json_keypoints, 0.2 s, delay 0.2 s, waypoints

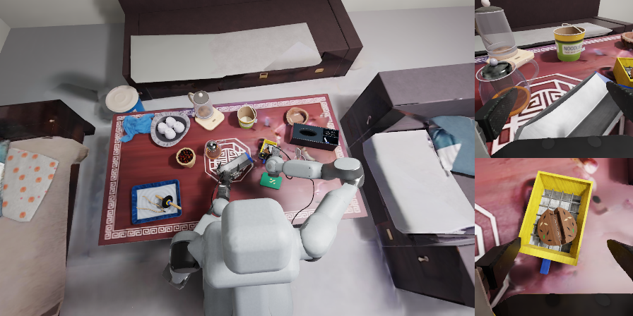R 545 -202 79, 53 -10 -84, -19 -98 0, 100. L 481 54 143, 93 -19 -30, -20 -98 1, 100. Camera 0 40 1411, 37 -2 -93, -7 -100 0
{"right": {"points": [481.8, -190.1, 180.2, 556.8, -143.4, 79.2, 533.6, -261.2, 78.8]}, "left": {"points": [368.4, 77.7, 178.9, 468.4, -4.4, 143.7, 492.6, 113.1, 142.6]}}

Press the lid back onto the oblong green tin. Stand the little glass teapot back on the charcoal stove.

{"right": {"points": [439.9, -215.4, 190.4, 500.6, -147.4, 91.8, 510.7, -267.4, 88.8]}, "left": {"points": [399.4, 109.4, 181.7, 511.2, 45.7, 143.4, 514.8, 166.0, 143.0]}}
